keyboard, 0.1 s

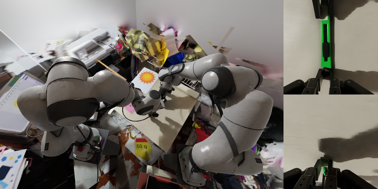R 131 847 406, -38 71 -60, 84 0 -54, 18. L 68 849 307, -1 100 0, 84 1 -54, 17. Camera 864, -1 85 52, 100 1 0

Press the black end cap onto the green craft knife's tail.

R> x18 L> x17
